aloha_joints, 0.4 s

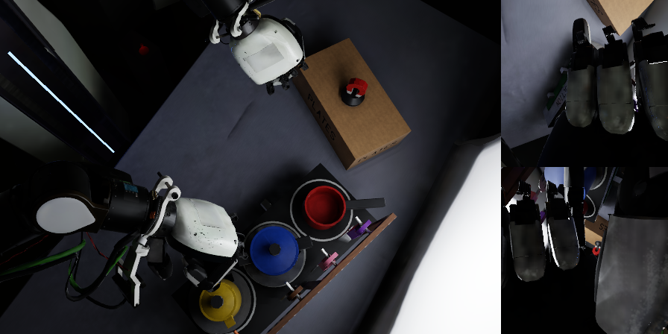R joints 5 -67 50 -33 -51 -62, 453 -110 204, -20 -7 -98, -75 -63 20, 51, tips 44 108 71, 47 33 77, 22 74 7, 36 73 -8, 46 74 -26. L joints -9 -39 30 35 72 55, 332 274 200, -33 7 -94, 92 -18 -34, 91, tips 43 -127 68, 42 -7 73, 24 -71 8, 36 -69 -6, 50 -67 -21. Camera 542 -80 833, -16 23 -96, 82 58 0
[-0.159, -0.678, 0.530, 0.608, 1.261, 0.966, 0.94, 0.043, -0.127, 0.068, 0.042, -0.007, 0.073, 0.024, -0.071, 0.008, 0.036, -0.069, -0.006, 0.050, -0.067, -0.021, 0.091, -1.178, 0.867, -0.569, -0.891, -1.085, 0.53, 0.044, 0.108, 0.071, 0.047, 0.033, 0.077, 0.022, 0.074, 0.007, 0.036, 0.073, -0.008, 0.046, 0.074, -0.026]

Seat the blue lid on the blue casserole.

[-0.159, -0.678, 0.530, 0.608, 1.261, 0.966, 0.98, 0.043, -0.126, 0.068, 0.042, -0.008, 0.073, 0.024, -0.071, 0.008, 0.036, -0.069, -0.006, 0.050, -0.067, -0.021, 0.118, -1.053, 0.737, -0.617, -1.019, -0.994, 0.84, 0.042, 0.119, 0.072, 0.045, 0.021, 0.078, 0.022, 0.074, 0.007, 0.036, 0.073, -0.008, 0.046, 0.074, -0.026]
